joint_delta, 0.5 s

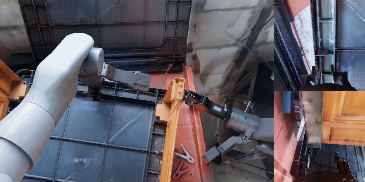R joints 50 38 -119 -55 -25 1 -65, 489 -148 80, 67 74 2, -18 14 97, 57. L joints -73 11 95 -48 2 12 -56, 581 74 83, 24 -12 -96, -88 38 -27, 35. Camera 131 88 914, 44 -12 -89, -26 -96 0

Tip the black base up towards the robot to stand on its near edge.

R500500500500500500500501 L490523494455500519507465
